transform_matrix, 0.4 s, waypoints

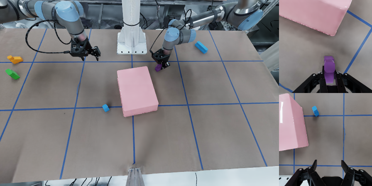R 329 -274 172, 0 0 -100, -1 -100 0, 87. L 279 229 23, 0 0 -100, -85 -52 0, 32. Camera 861 -12 789, -42 6 -91, 5 100 5
right matrix: 1.000 -0.012 0.002 0.329 -0.013 -1.000 0.003 -0.274 0.002 -0.003 -1.000 0.172; gripper: 0.087
left matrix: 0.524 -0.852 0.003 0.279 -0.852 -0.524 -0.004 0.229 0.005 0.000 -1.000 0.023; gripper: 0.032

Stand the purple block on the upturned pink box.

right matrix: 1.000 -0.013 0.009 0.329 -0.013 -1.000 -0.002 -0.274 0.009 0.002 -1.000 0.173
left matrix: 0.523 -0.852 0.003 0.281 -0.852 -0.523 -0.004 0.228 0.005 0.000 -1.000 0.040; gripper: 0.000
